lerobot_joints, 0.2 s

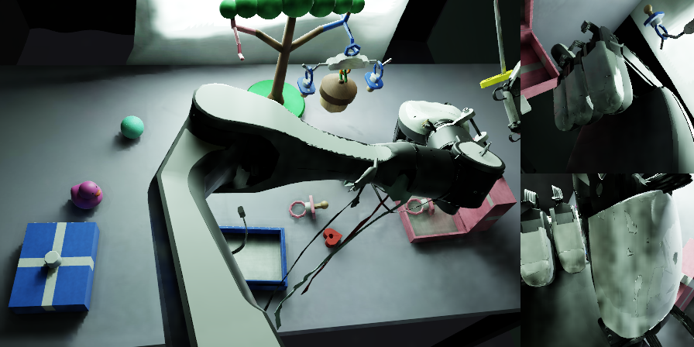R joints -67 -29 63 135 -86 27, 419 -242 326, 92 33 21, 29 -93 23, 9, tips 16 89 75, 15 53 79, 21 74 13, 40 72 5, 56 71 -7. L joints 16 -112 65 79 73 -41, 381 -175 122, -6 -57 -82, 100 -8 -1, 57, tips 23 -111 81, 26 -28 83, 20 -73 15, 36 -72 4, 53 -71 -8. Camera -5 209 702, 54 -14 -83, -9 -99 11
{"right_j1.pos": -66.9, "right_j2.pos": -29.2, "right_j3.pos": 63.4, "right_j4.pos": 135.2, "right_j5.pos": -86.1, "right_j6.pos": 27.2, "right_grip.pos": 10, "right_thumb_x.pos": 15.7, "right_thumb_y.pos": 88.7, "right_thumb_z.pos": 75.4, "right_index_x.pos": 15.4, "right_index_y.pos": 53.2, "right_index_z.pos": 78.6, "right_middle_x.pos": 21.3, "right_middle_y.pos": 74.4, "right_middle_z.pos": 13.0, "right_ring_x.pos": 39.5, "right_ring_y.pos": 72.0, "right_ring_z.pos": 4.7, "right_little_x.pos": 56.0, "right_little_y.pos": 71.1, "right_little_z.pos": -7.5, "left_j1.pos": 15.7, "left_j2.pos": -112.1, "left_j3.pos": 65.2, "left_j4.pos": 79.3, "left_j5.pos": 73.4, "left_j6.pos": -40.6, "left_grip.pos": 60, "left_thumb_x.pos": 23.4, "left_thumb_y.pos": -110.6, "left_thumb_z.pos": 80.7, "left_index_x.pos": 25.8, "left_index_y.pos": -27.9, "left_index_z.pos": 83.4, "left_middle_x.pos": 19.9, "left_middle_y.pos": -73.1, "left_middle_z.pos": 15.2, "left_ring_x.pos": 36.0, "left_ring_y.pos": -72.4, "left_ring_z.pos": 3.9, "left_little_x.pos": 52.6, "left_little_y.pos": -71.0, "left_little_z.pos": -7.5}

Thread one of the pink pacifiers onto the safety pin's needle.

{"right_j1.pos": -67.4, "right_j2.pos": -28.4, "right_j3.pos": 63.7, "right_j4.pos": 135.3, "right_j5.pos": -86.2, "right_j6.pos": 27.6, "right_grip.pos": 0, "right_thumb_x.pos": 15.8, "right_thumb_y.pos": 88.8, "right_thumb_z.pos": 75.4, "right_index_x.pos": 15.4, "right_index_y.pos": 52.9, "right_index_z.pos": 78.7, "right_middle_x.pos": 21.3, "right_middle_y.pos": 74.4, "right_middle_z.pos": 13.0, "right_ring_x.pos": 39.5, "right_ring_y.pos": 72.0, "right_ring_z.pos": 4.8, "right_little_x.pos": 56.0, "right_little_y.pos": 71.1, "right_little_z.pos": -7.5, "left_j1.pos": 17.2, "left_j2.pos": -116.6, "left_j3.pos": 68.9, "left_j4.pos": 81.0, "left_j5.pos": 74.4, "left_j6.pos": -40.9, "left_grip.pos": 57, "left_thumb_x.pos": 23.4, "left_thumb_y.pos": -110.7, "left_thumb_z.pos": 80.7, "left_index_x.pos": 25.8, "left_index_y.pos": -28.0, "left_index_z.pos": 83.4, "left_middle_x.pos": 19.9, "left_middle_y.pos": -73.1, "left_middle_z.pos": 15.2, "left_ring_x.pos": 36.0, "left_ring_y.pos": -72.4, "left_ring_z.pos": 3.9, "left_little_x.pos": 52.6, "left_little_y.pos": -71.0, "left_little_z.pos": -7.5}
